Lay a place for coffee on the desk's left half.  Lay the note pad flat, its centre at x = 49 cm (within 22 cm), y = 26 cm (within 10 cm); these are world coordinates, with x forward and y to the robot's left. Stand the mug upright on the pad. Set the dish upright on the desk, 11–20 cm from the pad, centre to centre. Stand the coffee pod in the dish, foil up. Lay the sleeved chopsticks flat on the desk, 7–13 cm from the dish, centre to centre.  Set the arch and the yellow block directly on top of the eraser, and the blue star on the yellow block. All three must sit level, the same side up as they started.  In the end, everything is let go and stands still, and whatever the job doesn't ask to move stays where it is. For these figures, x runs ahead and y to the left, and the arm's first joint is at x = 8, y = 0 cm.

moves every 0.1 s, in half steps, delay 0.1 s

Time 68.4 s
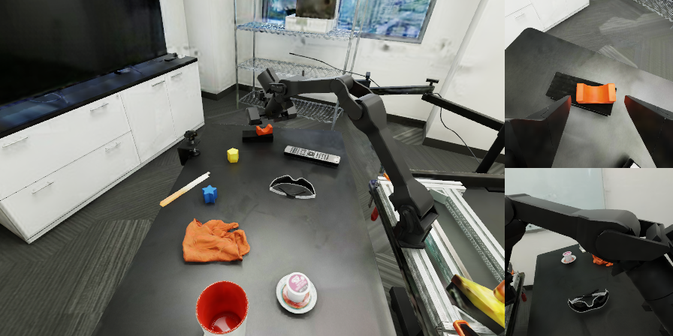C538 R511626484479578560595500532065

R437514440504458503500
R415516410507438505500
R411518388511430508500
R421518376513428509500
R435512378515434508500
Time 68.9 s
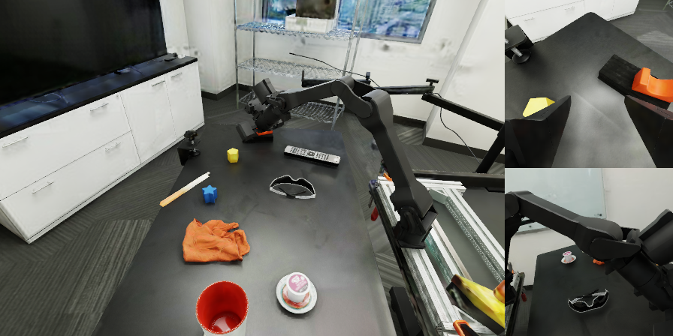C538 R494630465452574547572503570065

R456506399513446509500
R477502436510466506500
R491500473504486503500
R497498495
hold
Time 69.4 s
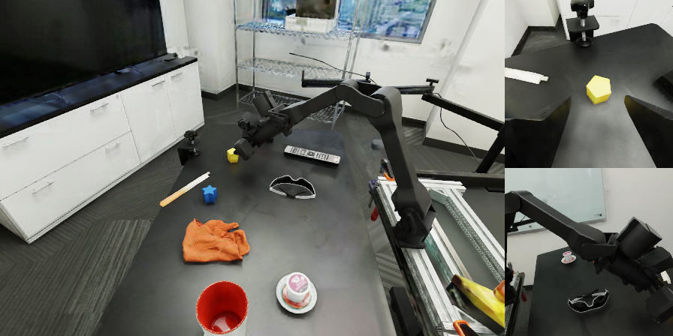C538 R486631446434568533545500589065

hold
hold
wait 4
R496504502
R491508504
R487514506
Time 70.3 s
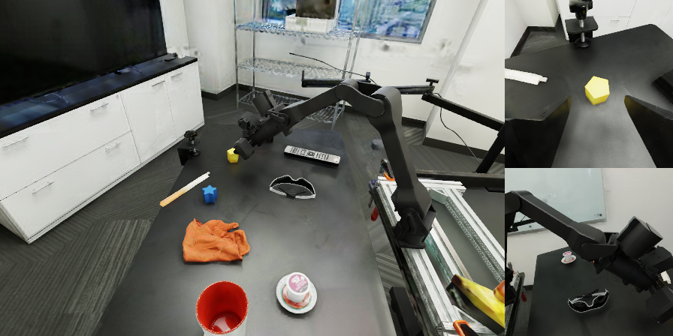C538 R485631447434567533545500589065

R486518507
R486520507
R484518508501498502500
R484518508
R485520510
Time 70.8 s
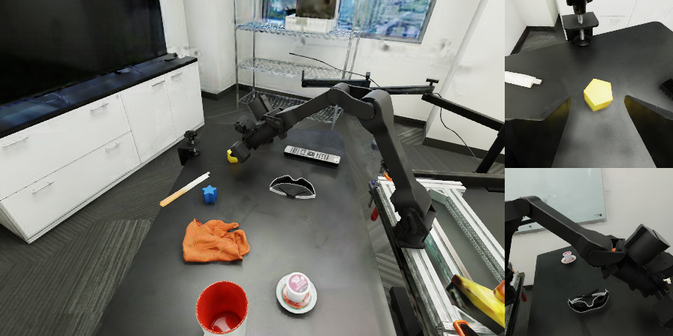C538 R482636449433567533545500589065

R484520508
R483518506
R485518505
R486516507
R489512505
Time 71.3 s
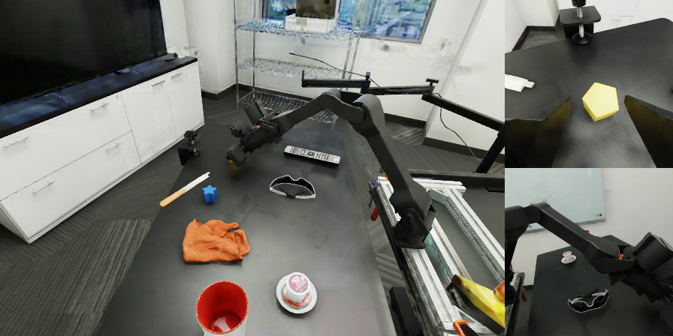C538 R478640451433567533544500590065

R492510502
R496508500500500500461
R498504501500500500461
R500502500500500500476
R500502500500500500492
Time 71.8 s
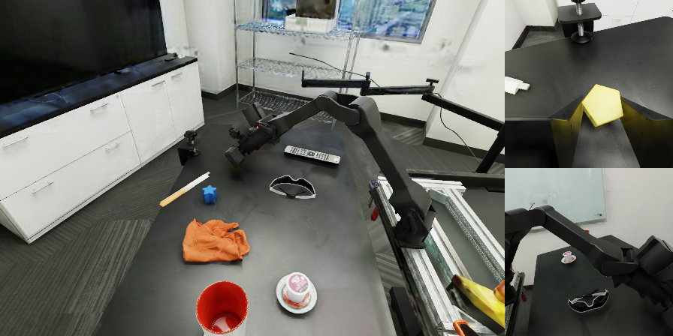C538 R477642452433567533544500590034

R499504498500500500493
R499504498500500500492
R500494500
R502488499
R502480499
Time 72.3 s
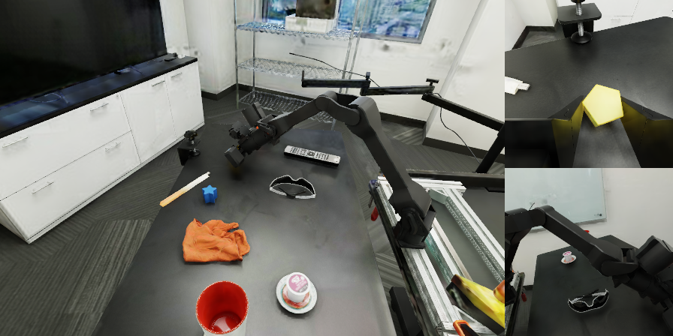C538 R477641451433567533544500590034

R500474500
R499472503
R500472500
R499476498
R499478498
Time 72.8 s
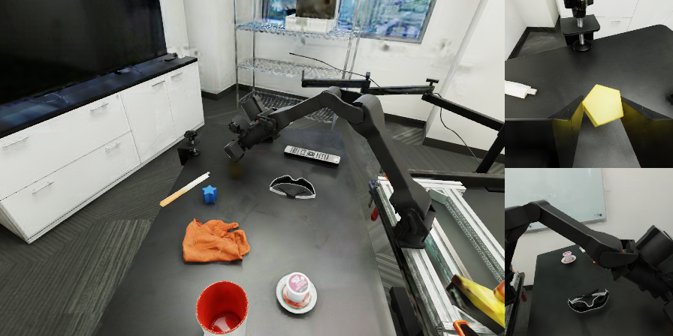C538 R477636451433567533544500590034

R500490500
R500496500
hold
hold
R502496513500502500490
R507490541500510500490
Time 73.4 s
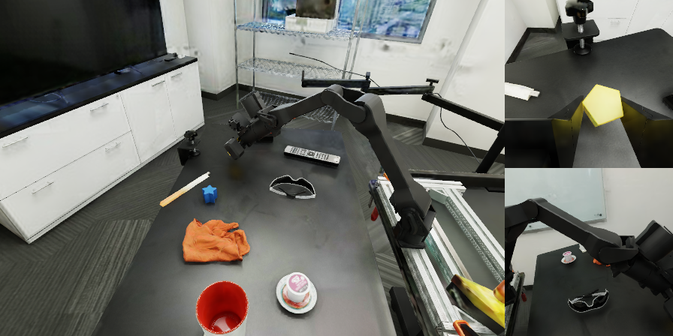C538 R477634452433567533544500590034

R516480577500520500490
R528472605500530500490
R541470618498534501490
R549470616499534503490
R552474604501530502490
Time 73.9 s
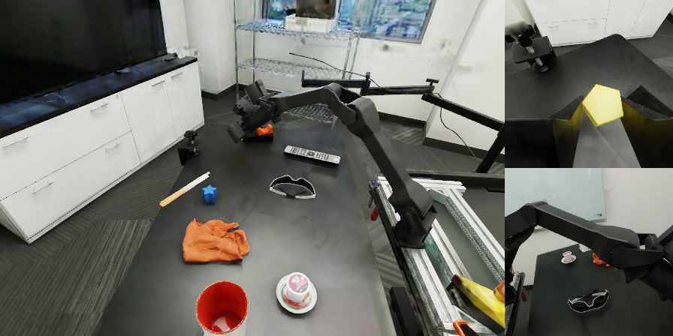C538 R483629474442567546562500578034

R545480581500526500490
R529484550500516500490
R514494520500506500490
hold
R498504496
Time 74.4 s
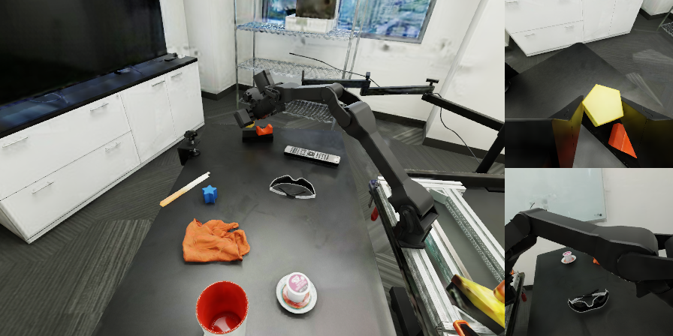C538 R492625489450567555574500567034

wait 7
R499506503
R501514502
R498522501
R498528501
R498528501
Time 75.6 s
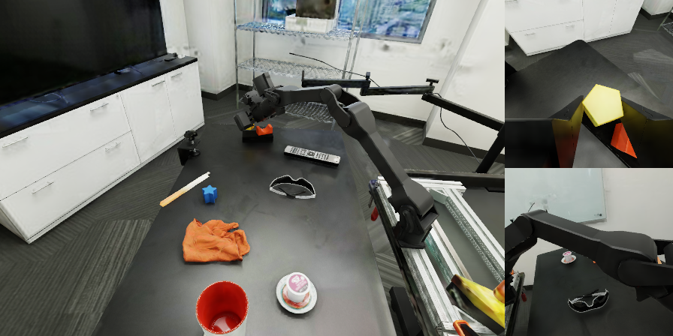C538 R491628488450567555574500568034

R499526498
R500522500
R501516502
R498510501
R498502501
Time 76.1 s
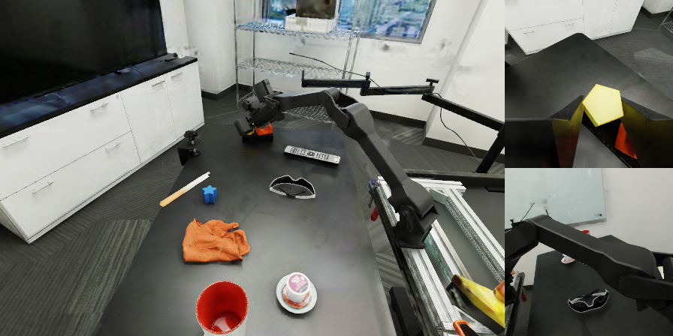C538 R491633488450567555574500568034

R499500498500500500518
R499502498500500500518
R500502500498500501513
hold
hold
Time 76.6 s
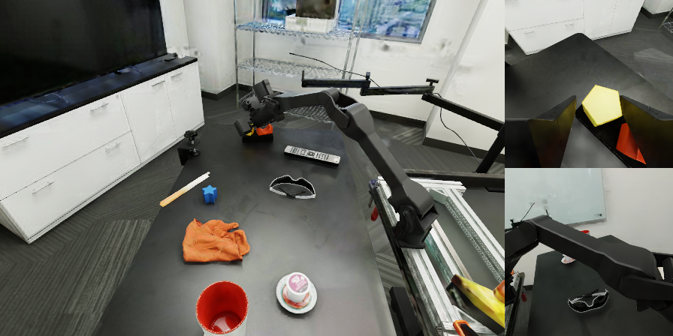C538 R491633488449567555573500568052

hold
hold
R503496496
R506490495
R509488491
R509480491
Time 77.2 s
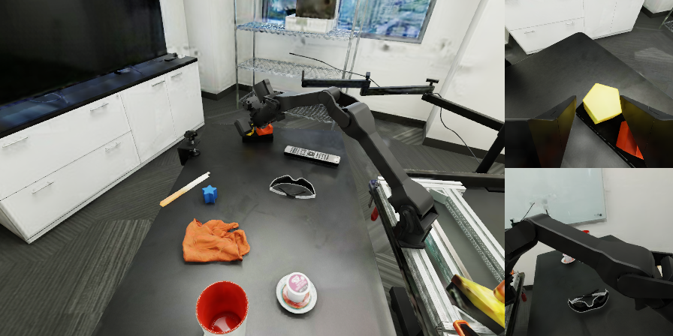C538 R492632487449567555573500568051

R508480489
R510480488
R510482488
R510480488
R511478490500500500510
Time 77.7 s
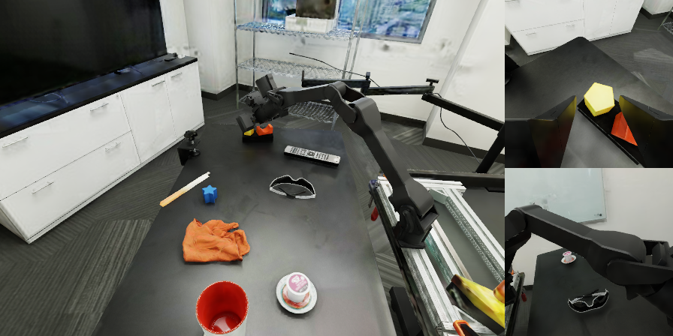C538 R494627485449567555573500568051

R511480490500500500510
R509484491500500500512
R507486492499500498505
R502492495
hold
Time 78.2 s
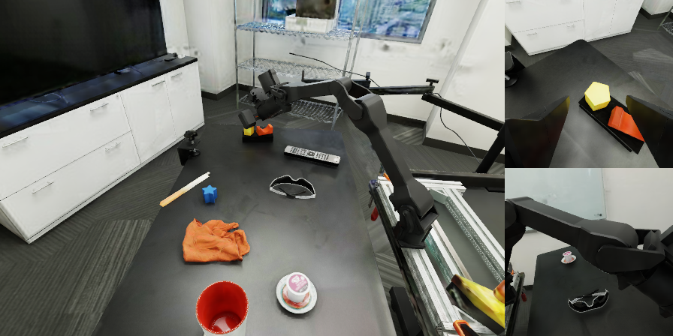C538 R496623483450567554574500568068

hold
hold
R492500488
R462504450500496500500
R432512400498490501500
R407516350498486501500
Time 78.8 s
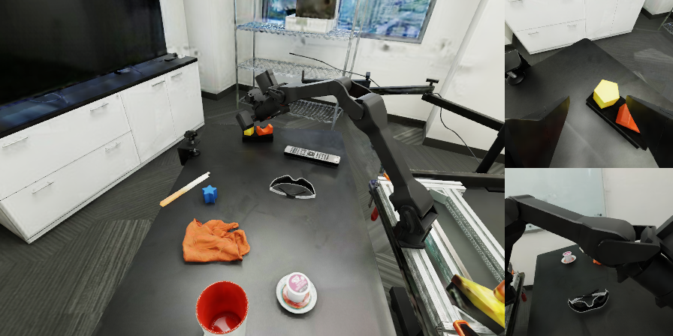C538 R492623477449567554572500569068

R404522311497484499500
R415524285497484499500
R435526271497482499500
R460524276498482501500
R483524296501484502500
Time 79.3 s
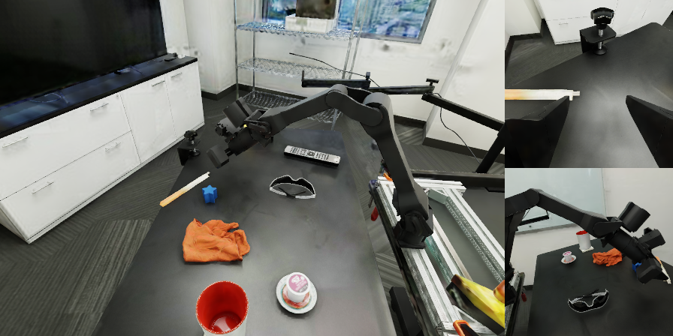C538 R471628426442568544561500579068

R501522327501486502500
R511516369500490500500
R512508425500494500500
R506504472
R502502495
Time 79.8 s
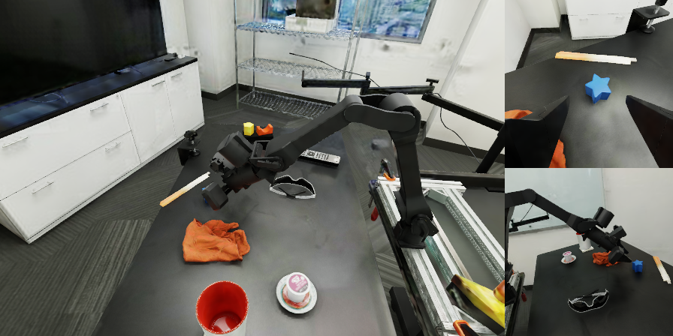C538 R471631393437567539553500585068

hold
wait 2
R496506504
R490512507
R487518511
R485518510
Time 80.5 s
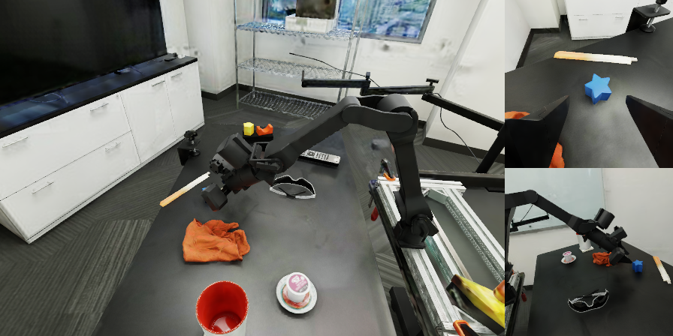C538 R470632394437567540553500584068

R483518511
R484520513
R484520513
R486520512
R486520512
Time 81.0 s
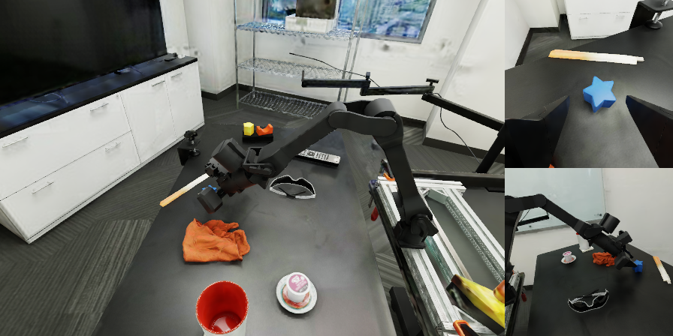C538 R466638397437567540553500585068

R483520511
R490512507
R491512504
R489516505
R490510507
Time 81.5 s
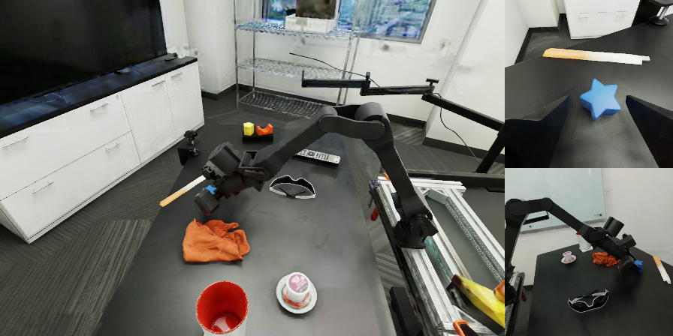C538 R464642398437567539553500585068

R493506504
R493506504
R495506503500500500460
R498502501500500500460
R498500501500500500473
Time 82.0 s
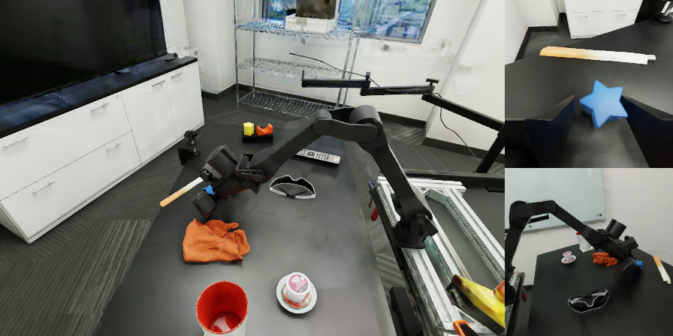C538 R462643399437567539554500584038

R500500500500500500490
R498498501500500500491
R500502500500500500491
hold
R500494500
R500488500
R500480500
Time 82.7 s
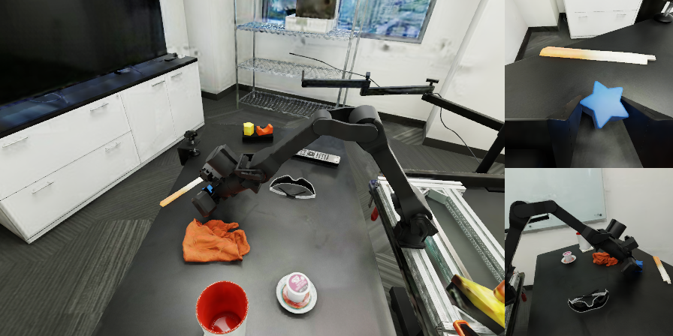C538 R462643399437567539553500584037

R500474500
R502472499
R502474499
R498474501
R500482500
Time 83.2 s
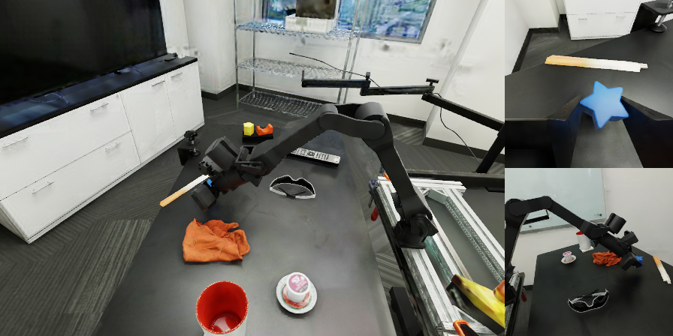C538 R462637399437567539553500584037

R500488500
R500494500
hold
hold
R498494519500502500490
R498484572500510500490
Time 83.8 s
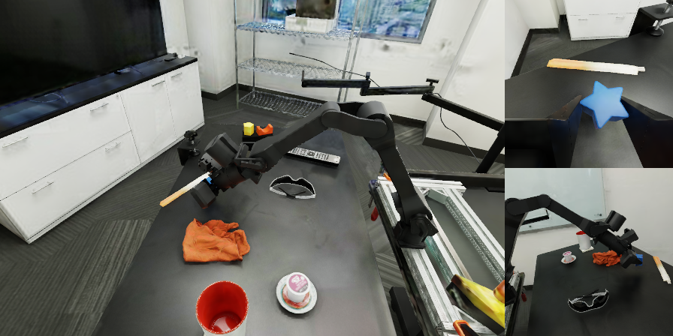C538 R462635400437567540554500584037

R506472647500520500490
R524460709500528500490
R552452747502532499490
R586452757502534499490
R612452743502534499490
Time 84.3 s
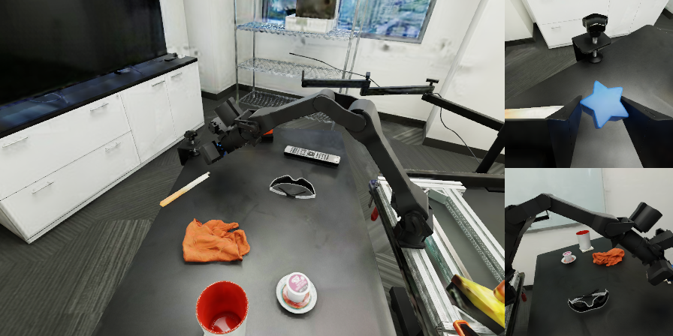C538 R471626451448567553572500570037

R624458713501532502490
R613468660501524502490
R573480593500514500490
R529494535
R502498504
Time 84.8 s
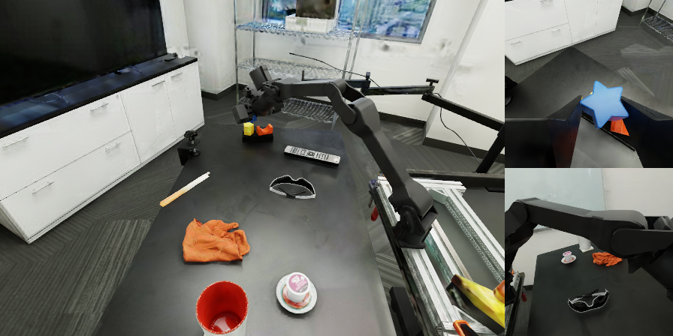C538 R494619486459567562584500555037

hold
hold
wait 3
R496500506
R492502511
R489508514
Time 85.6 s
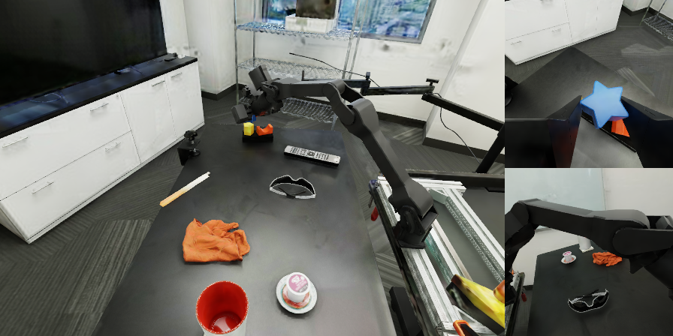C538 R492620486459567562583500555037

R487514515
R489520510
R496522504
R501520502
R500516500
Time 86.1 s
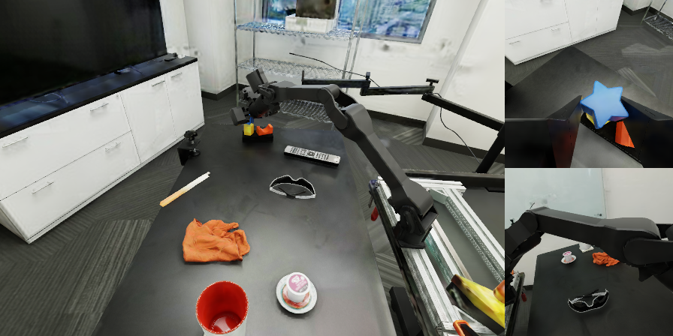C538 R491624488459567562583500555037

R500508500
hold
R500500500500500500521
R500500500500500500521
R500500500500500500515
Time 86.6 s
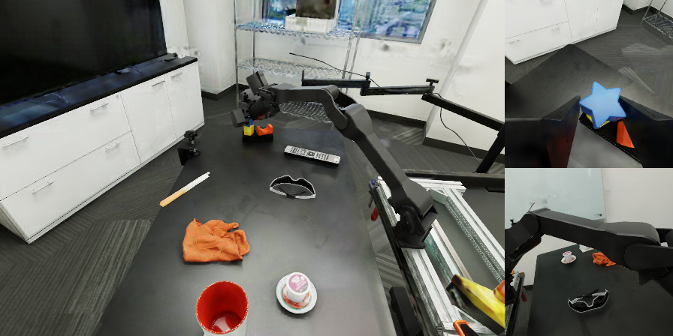C538 R491625488459567562583500555051

hold
hold
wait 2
R503494496
R504490494
R506484490
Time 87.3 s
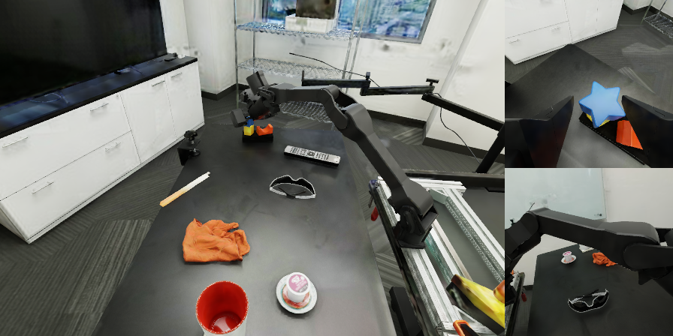C538 R491625488459567562583500555058

R508480489
R509478487
R509478487
R509480487
R507480487
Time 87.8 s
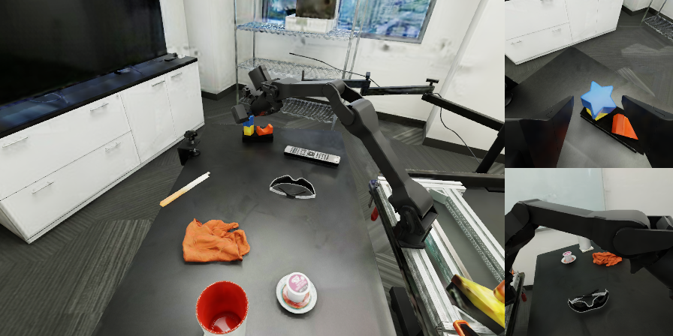C538 R493619485459567562583500555058

R509480487
R509480487
R509480487500500500495
R510480488500500500495
R508480489
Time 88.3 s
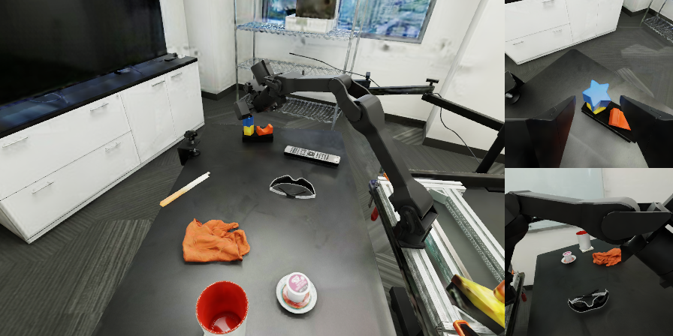C538 R495614482459567562583500556052

R507478487
R508482489
R506484490
R504492496
hold
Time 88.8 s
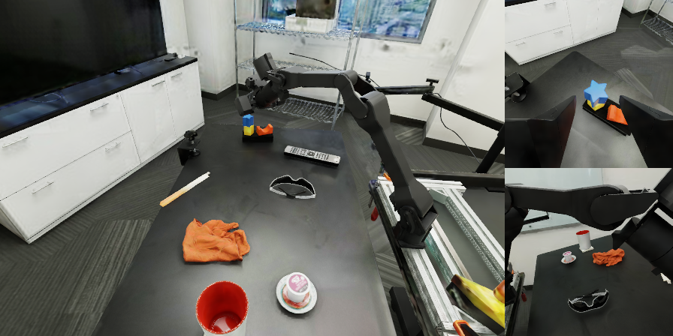C538 R496609480458567562583500556052

hold
hold
R472512480499492498500
R403544426496474496500
R326578352494448492500
R286604287493432490500
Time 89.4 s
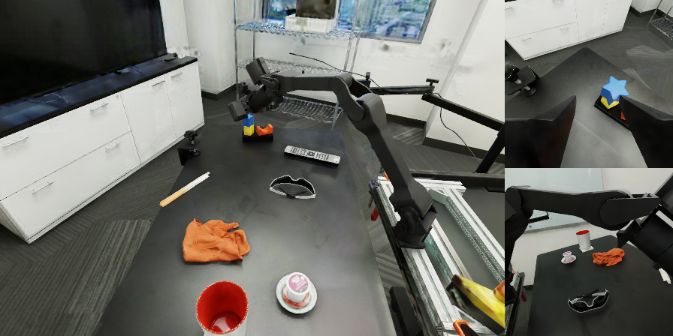C538 R480617466451569553573500568052

R370568355495456494500
R391566349497458495500
R396570331497454495500
R411564343497460495500
R459532418496480497500
